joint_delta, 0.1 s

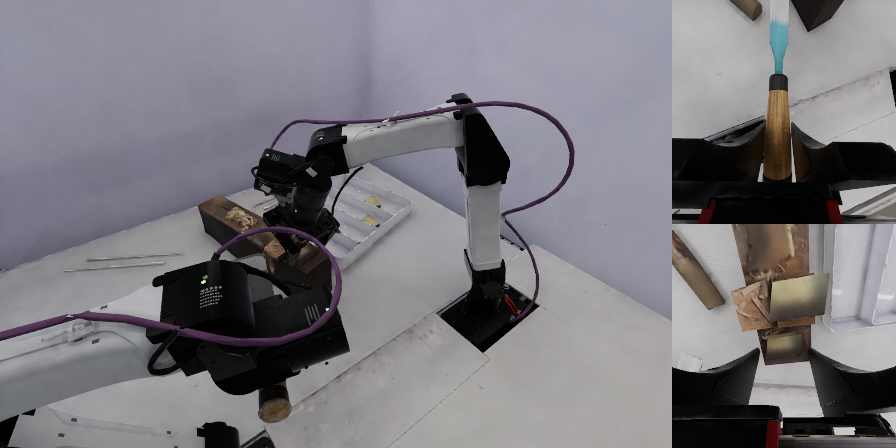R joints 52 105 91 -59 17 42, 260 -18 127, 41 3 -91, 12 -99 2, 70. L joints -110 46 53 -88 -42 -87, 47 173 169, 60 -33 -73, -36 -93 12, 33. Camera -251 274 633, 65 -47 -60, -59 -81 0

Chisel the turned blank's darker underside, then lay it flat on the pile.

R501501504496500500499 L500500500500500500489
